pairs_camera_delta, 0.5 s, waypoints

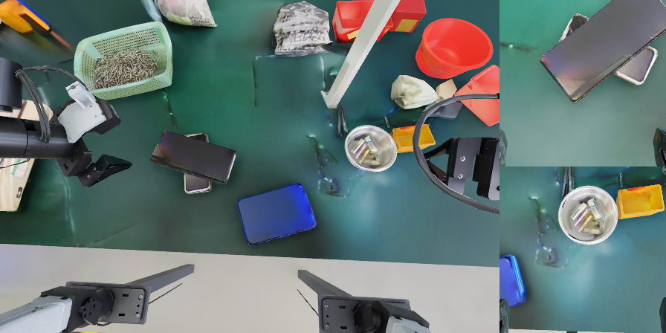R 309 -10 324, 1 -16 99, 100 0 -2, 98. L -273 -43 451, 39 -2 92, 57 79 -22, 98. Camera 619, -2 -32 -95

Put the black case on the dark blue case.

L: position x=+103 y=-9 z=+82 rotation rx=+3.5 ry=+15.0 rz=+35.5
